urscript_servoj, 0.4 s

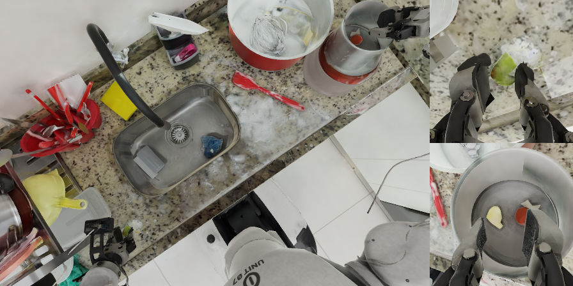R joints -40 11 49 -71 22 -39 62, 394 -612 385, 59 29 -75, 26 -95 -17, 40. L joints 26 1 -12 -133 8 18 -52, 311 304 219, 30 -13 -94, -41 -91 0, 24. Camera 355 -72 937, 5 -3 -100, -56 -83 0
servoj([-0.6944, 0.1979, 0.8469, -1.2408, 0.3784, -0.6852, 1.0896]) # right
rq_move(169) # right
servoj([0.4464, 0.0192, -0.2119, -2.3240, 0.1361, 0.3065, -0.9123]) # left
rq_move(203) # left

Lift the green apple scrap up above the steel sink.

rq_move(168) # right
servoj([0.4321, 0.0316, -0.2261, -2.3390, 0.1267, 0.3066, -0.9240]) # left
rq_move(209) # left
